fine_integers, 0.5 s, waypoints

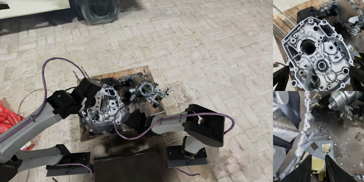R 214 -38 55, 66 23 -71, 31 -95 -3, 20. L 240 131 232, 56 -15 -82, -27 -96 0, 90. Camera -118 -36 872, 52 -4 -85, -7 -100 0
21396,-3798,5463,-27529,-4165,-11197,2011,24039,13058,23172,28957,-3984,9174,8958

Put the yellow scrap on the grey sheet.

22252,-3478,3254,-27416,-4253,-11251,1746,24055,13079,23180,28965,-3975,9190,8926
